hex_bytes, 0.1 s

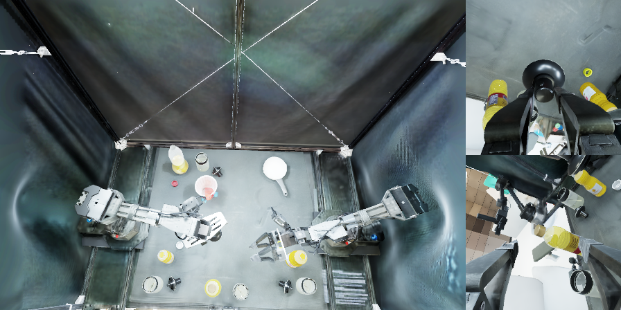R 88 967 98, -96 19 -22, 4 83 56, 67. L -52 965 158, 18 98 11, 84 -21 50, 22. Camera 1250, 2 90 44, 100 -2 0

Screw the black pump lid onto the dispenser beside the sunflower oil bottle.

7C2814814831803725000800800800800800800FFF
